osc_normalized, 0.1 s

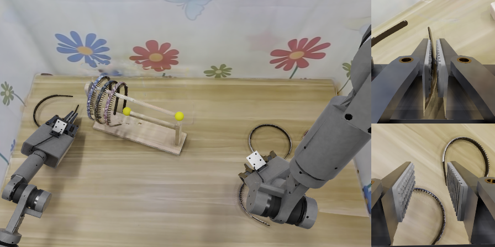R 336 -155 137, 56 5 -83, 54 -77 32, 30. L 494 382 32, 87 -5 -49, -26 -89 -37, 4. Camera 29 -3 878, 48 4 -87, 7 -100 0

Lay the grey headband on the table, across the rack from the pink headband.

[0.000, 0.000, 0.000, 0.000, 0.000, 0.000, 0.21, -0.001, 0.001, -0.007, -0.011, 0.001, 0.001, 0.40]
